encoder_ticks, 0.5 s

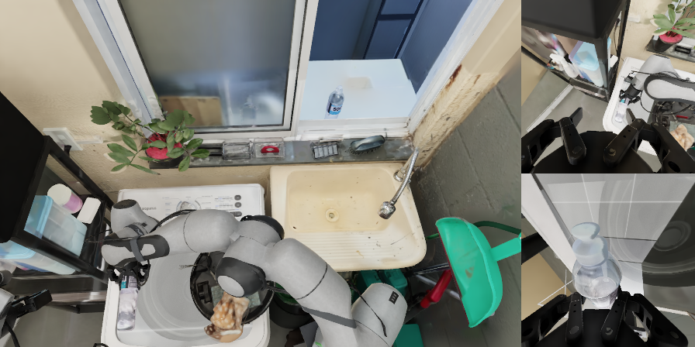R joints 31 66 23 -67 16 121 48, 411 276 196, -48 32 -82, -31 -93 -18, 59. L joints 5 -63 6 -161 1 125 8, 348 390 591, 46 0 -89, 0 -100 0, 88. Camera 51 -84 1406, 45 -17 -88, -35 -93 0
2404,2794,2305,1287,2226,3420,2594,59,2109,1335,2114,213,2061,3474,2139,88

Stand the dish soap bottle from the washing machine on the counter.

2380,2653,2298,1195,2235,3384,2615,18,2109,1335,2114,213,2061,3474,2139,88
